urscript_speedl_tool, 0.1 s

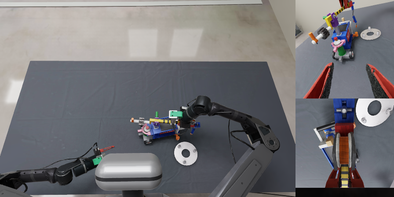R 186 985 354, -27 96 3, -8 1 -100, 14. L -149 992 199, 82 33 46, 37 29 -88, 49. Camera 1208, 2 89 45, 100 -2 0

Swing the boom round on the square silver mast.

speedl(in_tool([0.001, 0.041, 0.002, 0.12, -0.05, 0.31]), a=5) # right
rq_move(255) # right
speedl(in_tool([0.000, 0.000, 0.000, 0.00, 0.00, 0.00]), a=5) # left
rq_move(125) # left
